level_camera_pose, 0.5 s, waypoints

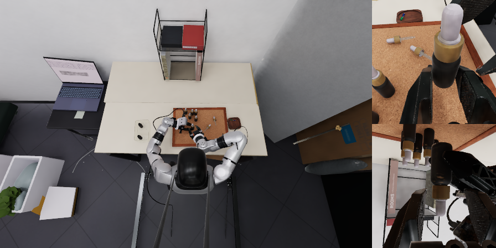R 33 898 316, -31 51 80, -92 6 -39, 40. L 29 937 332, 93 37 -8, -9 0 -100, 22. Camera 1045, -1 93 36, 100 1 0
R508724329469551580408506461040 L507734333593537492491500400022

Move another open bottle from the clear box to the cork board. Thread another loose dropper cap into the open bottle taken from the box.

R513724324475555579405502468057 L497737340590538520522499403000
